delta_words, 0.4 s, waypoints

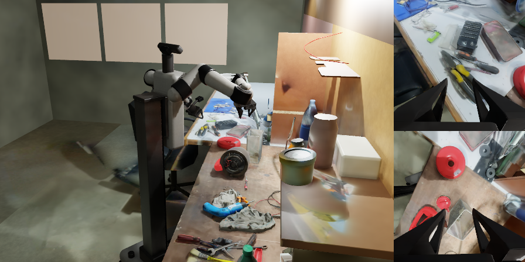R 278 624 1970, -2 96 27, 94 -8 34, 55. L 19 747 2338, 54 71 44, 64 -1 -77, 51. Base. Camera 868, 0 34 94, 100 0 0

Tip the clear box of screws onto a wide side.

R right 1 near 26 tipnear 19 ccw 8 tipright 8 close 1 L right 0 open 1 B500500500
